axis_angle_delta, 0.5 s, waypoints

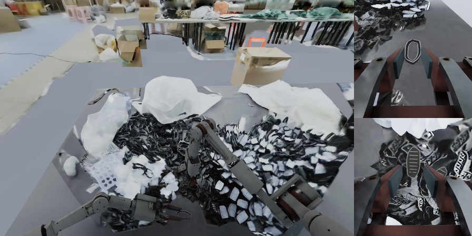R 523 -60 42, -1 2 -100, 98 21 0, 37. L 384 -6 19, 2 -88 -48, -100 -3 1, 29. Base. Camera 113 0 785, 76 0 -65, 1 -100 1

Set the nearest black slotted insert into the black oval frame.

right position: -0.1 0.2 -0.5; rotation: 0.79 -0.58 0.21 0.2; gripper: 3.6
left position: -0.1 0.1 -0.2; rotation: 0.90 -0.33 -0.28 0.7; gripper: 2.3
base: 0.0 0.0 0.0
